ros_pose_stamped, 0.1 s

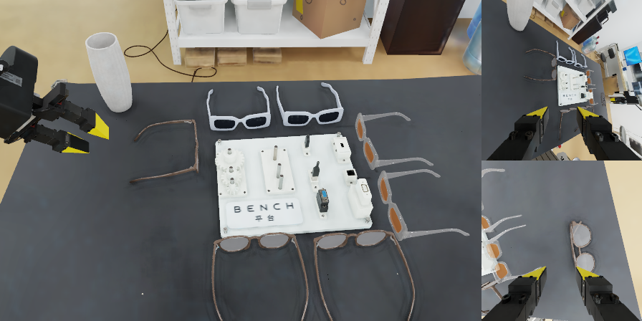R 526 -518 108, -3 25 -97, -27 -93 -23, 44. L 518 249 262, 25 -61 -76, 0 -78 63, 44. Camera 110 35 685, 65 -1 -76, -1 -100 0
right_pose: {position: {x: 0.5264, y: -0.5182, z: 0.1079}, orientation: {x: -0.983, y: 0.134, z: 0.031, w: 0.123}}
right_gripper: {position: 0.0438}
left_pose: {position: {x: 0.5180, y: 0.2495, z: 0.2624}, orientation: {x: 0.936, y: 0.041, z: 0.117, w: 0.330}}
left_gripper: {position: 0.0437}

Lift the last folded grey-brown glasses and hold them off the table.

right_pose: {position: {x: 0.5374, y: -0.5627, z: 0.0922}, orientation: {x: -0.987, y: 0.076, z: 0.028, w: 0.142}}
right_gripper: {position: 0.0442}
left_pose: {position: {x: 0.5182, y: 0.2495, z: 0.2624}, orientation: {x: 0.936, y: 0.042, z: 0.117, w: 0.329}}
left_gripper: {position: 0.0444}
